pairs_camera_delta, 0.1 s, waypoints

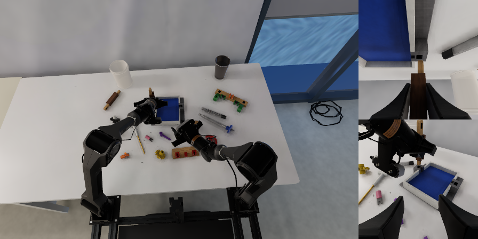R -4 31 962, -56 -43 71, 77 -58 26, 51. L -137 -94 1069, 0 -27 96, -100 3 1, 22. Camera 979, -3 -49 -87

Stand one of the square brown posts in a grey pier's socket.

R: position x=+0 y=+0 z=+0 rotation rx=-0.3 ry=+0.2 rz=+0.1 grip=-1 | L: position x=+1 y=+1 z=-1 rotation rx=+0.0 ry=-0.1 rz=+0.1 grip=-22
